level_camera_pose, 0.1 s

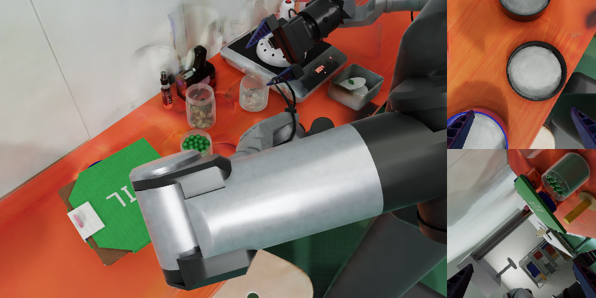R 87 548 720, -80 27 -53, 51 77 -38, 103. L 145 694 507, 13 84 52, 99 -6 -15, 103. Camera 772, 0 77 64, 100 0 0
R522637430420527447551577462103 L536673377513584552599494485103

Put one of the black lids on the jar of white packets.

L541674382519590538590499456103
